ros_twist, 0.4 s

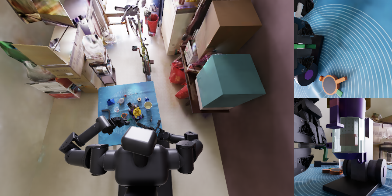R 262 59 106, 44 90 3, 3 2 -100, 10. L 293 165 111, 22 -39 -89, 72 68 -12, 9. Camera 74 -34 1341, 35 0 -94, -2 -100 -1

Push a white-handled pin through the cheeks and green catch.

right_twist: {linear: {x: 0.001, y: -0.001, z: 0.000}, angular: {x: 0.00, y: 0.00, z: 0.00}}
right_gripper: {position: 0.000}
left_twist: {linear: {x: 0.007, y: -0.015, z: 0.000}, angular: {x: 0.10, y: -0.36, z: -0.39}}
left_gripper: {position: 0.000}
